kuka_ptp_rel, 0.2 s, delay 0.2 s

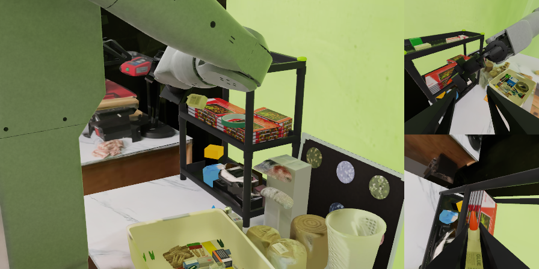R joints -57 -6 95 80 -2 -41 8, 550 312 323, 56 53 -63, 67 15 73, 19. L joints -52 53 28 -116 48 -6 41, 387 372 452, 64 -74 -21, -75 -66 1, 51. Camera -230 -984 743, 51 79 -34, 84 -55 0

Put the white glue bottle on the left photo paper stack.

R: PTP_REL {A1 -0.20, A2 -0.22, A3 0.17, A4 -0.01, A5 -0.12, A6 0.25, A7 0.18}
R: GRIP(6.3)
L: GRIP(51.6)
